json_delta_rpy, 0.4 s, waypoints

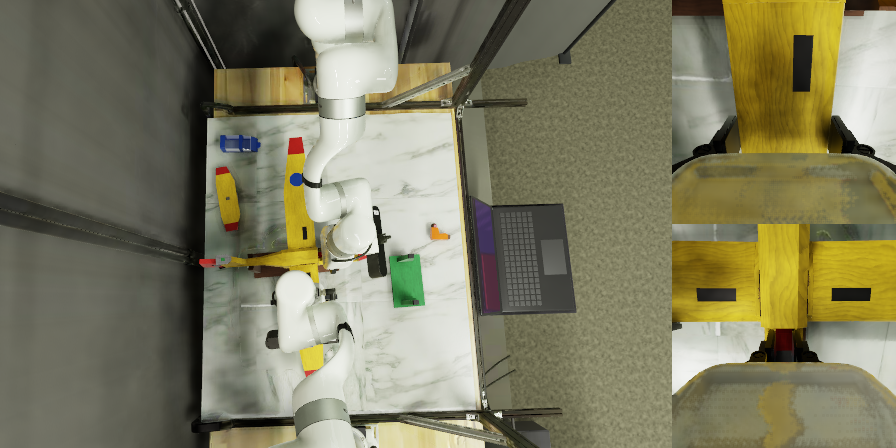R 36 12 133, 25 6 -97, 6 -100 -4, 17. L 91 138 129, -1 9 -100, -100 -6 1, 76. Camera 16 134 1284, -1 -17 -98, -100 3 0

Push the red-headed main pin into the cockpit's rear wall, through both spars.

{"right": {"position": {"x": 2.8, "y": -0.3, "z": 0.0}, "rotation": {"roll": 0.0, "pitch": 0.0, "yaw": -0.4}, "grip": 0.31}, "left": {"position": {"x": -0.4, "y": -0.1, "z": 0.0}, "grip": 0.39}}
